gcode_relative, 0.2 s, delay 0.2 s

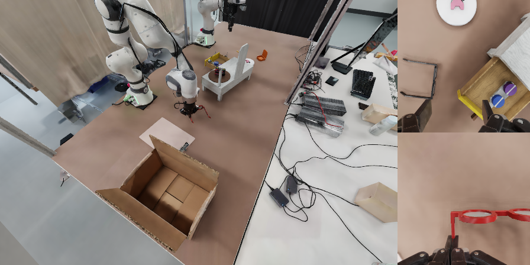R 422 -523 49, -9 6 -99, 63 78 -1, 4. L 330 277 292, 4 -14 -99, 50 -85 15, 68. Camera 853 -1111 864, -31 50 -81, 86 51 -2

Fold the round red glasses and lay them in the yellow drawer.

T1 G91 G1 X-4.0 Y14.8 Z46.2 A1.3 B1.2 C-1.2 S0.0
T2 G91 G1 X-5.8 Y-49.3 Z17.9 A-6.9 B-3.6 C-1.2 S67.5
